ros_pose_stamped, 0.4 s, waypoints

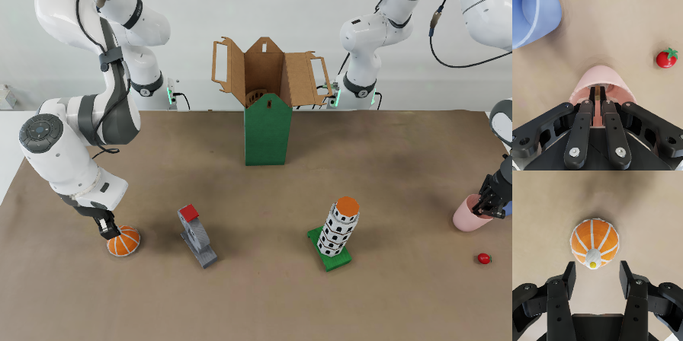R 663 -358 116, -1 1 -100, 89 46 -1, 51. L 605 595 73, -1 -1 -100, 95 -30 -1, 9. Camera 1045 -31 878, -58 3 -81, 2 100 2
right_pose: {position: {x: 0.6632, y: -0.3585, z: 0.1157}, orientation: {x: -0.519, y: -0.855, z: -0.001, w: 0.007}}
right_gripper: {position: 0.0505}
left_pose: {position: {x: 0.6054, y: 0.5953, z: 0.0731}, orientation: {x: 0.807, y: 0.590, z: -0.006, w: 0.001}}
left_gripper: {position: 0.0090}

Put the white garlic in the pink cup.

right_pose: {position: {x: 0.6633, y: -0.3585, z: 0.1157}, orientation: {x: -0.521, y: -0.854, z: 0.003, w: 0.007}}
right_gripper: {position: 0.0498}
left_pose: {position: {x: 0.6101, y: 0.5970, z: 0.0735}, orientation: {x: 0.805, y: 0.593, z: -0.003, w: 0.000}}
left_gripper: {position: 0.0001}
